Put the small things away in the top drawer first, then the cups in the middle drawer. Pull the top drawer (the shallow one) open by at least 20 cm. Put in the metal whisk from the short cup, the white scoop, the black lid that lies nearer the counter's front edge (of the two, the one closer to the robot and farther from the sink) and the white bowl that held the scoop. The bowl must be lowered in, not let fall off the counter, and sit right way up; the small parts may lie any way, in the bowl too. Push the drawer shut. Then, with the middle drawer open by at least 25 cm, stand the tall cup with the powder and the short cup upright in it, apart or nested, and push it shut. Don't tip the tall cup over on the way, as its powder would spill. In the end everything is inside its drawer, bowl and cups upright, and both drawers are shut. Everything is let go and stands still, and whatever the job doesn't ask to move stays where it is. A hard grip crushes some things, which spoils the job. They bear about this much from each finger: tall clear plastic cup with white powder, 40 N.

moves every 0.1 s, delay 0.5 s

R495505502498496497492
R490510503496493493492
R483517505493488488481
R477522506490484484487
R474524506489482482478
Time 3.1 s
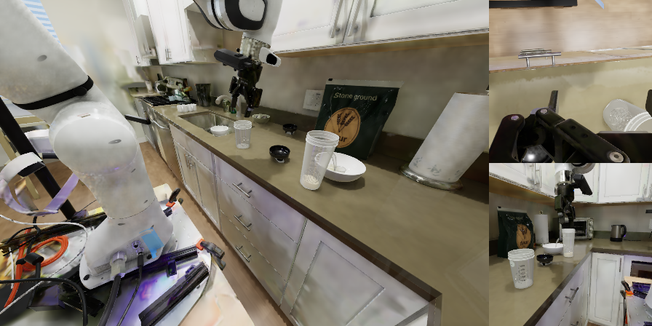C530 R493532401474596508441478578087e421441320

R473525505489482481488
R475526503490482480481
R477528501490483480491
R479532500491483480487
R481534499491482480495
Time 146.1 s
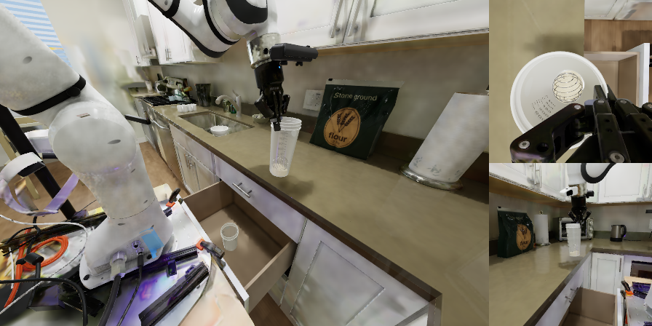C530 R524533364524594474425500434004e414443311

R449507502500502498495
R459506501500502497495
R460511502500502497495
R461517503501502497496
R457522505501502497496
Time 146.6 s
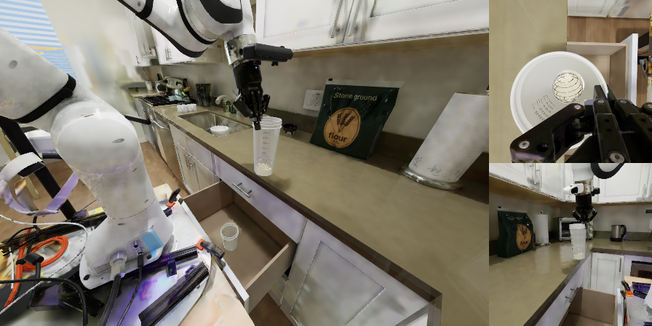C530 R511533366524593473426500433004e407446305

R466519503500502497496
R468523504500502497496
R470527505500503497496
R468532507500503497495
R476528506501502497496
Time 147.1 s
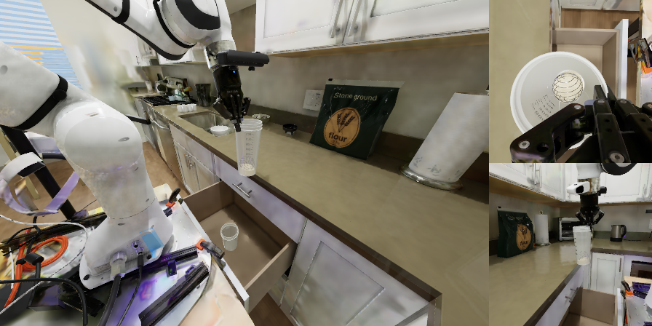C530 R494537369524593473426499433004e401450298

R479532508501502497496
R481536510502502497496
R480542512502502497496
R484536510501502497496
R486538509
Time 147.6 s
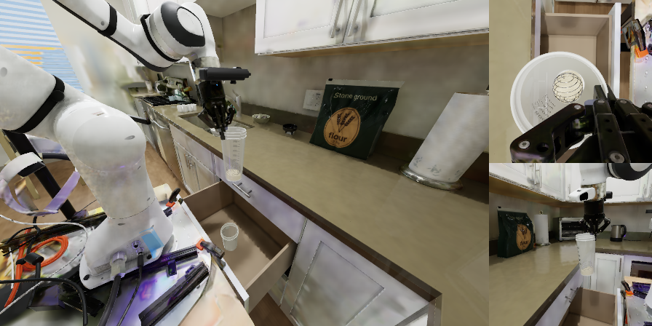C530 R483544372524593471426498433004e400451296

R487541511
R486546512
R489540509
R488541509
R488543510501502499496
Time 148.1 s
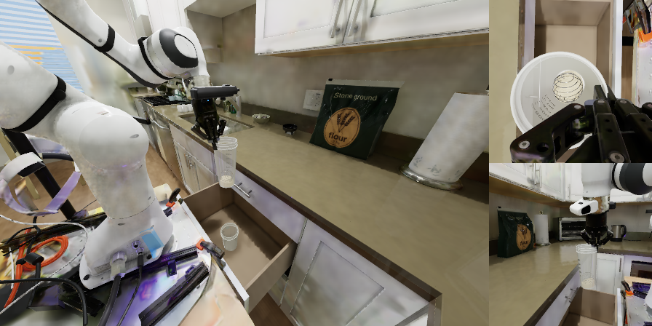C530 R475556376525593472426499433004e403449298

R487547512
R490539508
R491541508
R491542508500500498496
R491547510
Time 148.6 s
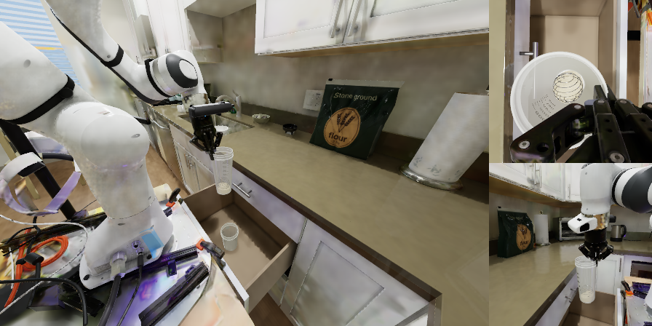C530 R470569380525593472425500433004e409445308

R493539507
R493541508
R492543511
R491547514
R491540511
